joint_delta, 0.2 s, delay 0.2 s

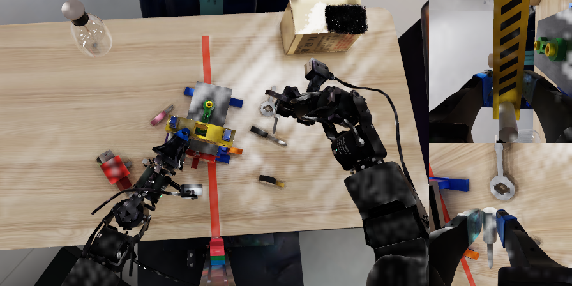R joints 36 30 -37 57 72 -18 -54, 385 -171 82, 33 29 -90, -26 -88 -39, 13. L joints 1 -22 31 69 71 33 -13, 315 46 131, 81 -58 0, 0 0 -100, 28. Camera 154 1 750, 22 -2 -98, -5 -100 1

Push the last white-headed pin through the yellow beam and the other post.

R482449578524529513491487 L500500500500500500500472
